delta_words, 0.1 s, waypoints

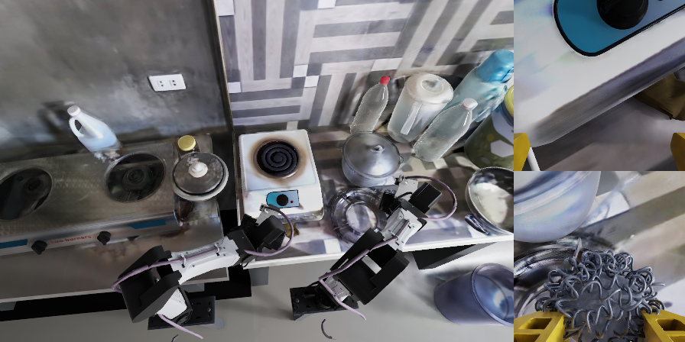R 443 847 399, 21 76 61, 95 -1 -32, 38. L 5 886 331, 20 75 63, 91 9 -39, 93. Camera 978, -2 85 53, 100 3 0

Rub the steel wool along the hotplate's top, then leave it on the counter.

R right 47 down 11 away 11 tipaway 1 tipleft 1 close 11 L right 17 up 17 away 3 ccw 10 tipright 3 open 1
